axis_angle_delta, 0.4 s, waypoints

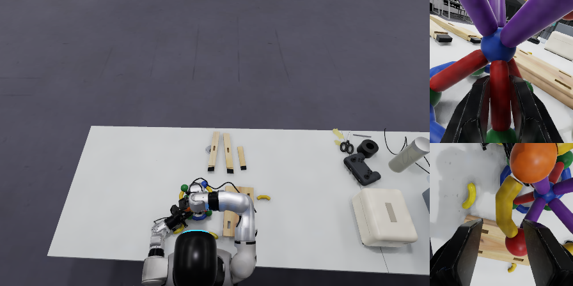R 238 12 161, -1 -1 -100, 98 17 -1, 36. L 279 44 52, 57 -82 0, -78 -54 33, 17. Camera -103 -45 1184, 54 -1 -84, -1 -100 0

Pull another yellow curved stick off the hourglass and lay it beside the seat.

right position: 0.0 0.4 -2.2; rotation: 0.34 -0.45 0.82 0.9; gripper: 3.7
left position: 0.0 0.0 0.0; rotation: 0.42 0.46 0.78 0.1; gripper: 0.0
